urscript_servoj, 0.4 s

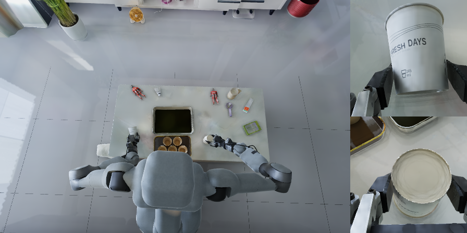R joints -35 14 -56 87 44 18 -21, 320 -287 85, 35 61 -71, 87 -50 0, 57. L joints 72 -34 29 -98 -63 -23 -47, 320 346 35, 71 21 -67, 28 -96 0, 57. Camera 54 -11 1494, 29 1 -96, 8 -100 1
servoj([-0.6104, 0.2479, -0.9726, 1.5172, 0.7694, 0.3223, -0.3748]) # right
rq_move(109) # right
servoj([1.2507, -0.6021, 0.4977, -1.7131, -1.1068, -0.4074, -0.8204]) # left
rq_move(110) # left

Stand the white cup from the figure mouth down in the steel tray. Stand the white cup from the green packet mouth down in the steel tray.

servoj([-0.5365, 0.1061, -0.9182, 1.7294, 0.8117, 0.1900, -0.4065]) # right
rq_move(115) # right
servoj([1.2411, -0.4943, 0.4009, -1.9485, -1.3864, -0.3471, -0.8645]) # left
rq_move(116) # left
